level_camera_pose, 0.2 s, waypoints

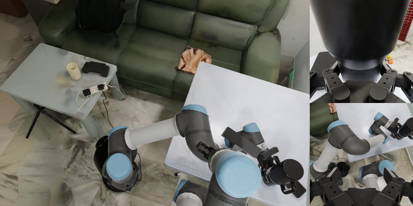R 186 700 189, 13 93 35, 81 11 -58, 85. L 625 1292 250, 39 37 -84, -90 0 -43, 72. Camera 1645, 0 88 47, 100 0 0
R546675297513593535581511442085 L656823312539537416410500457072

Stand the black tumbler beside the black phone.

L656824312539537416409500458048
